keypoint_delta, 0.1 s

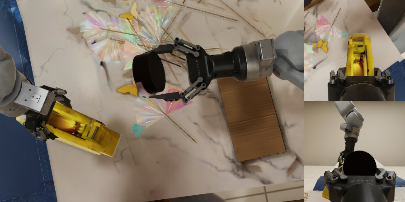R -7 950 238, -99 0 -13, -13 0 99, 87. L -189 1042 158, 28 95 -11, -36 0 -93, 66. Camera 1168, 0 98 19, 100 0 0

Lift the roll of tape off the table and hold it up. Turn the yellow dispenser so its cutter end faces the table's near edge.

R500500500495500541505500459 L505500505504500531489500449
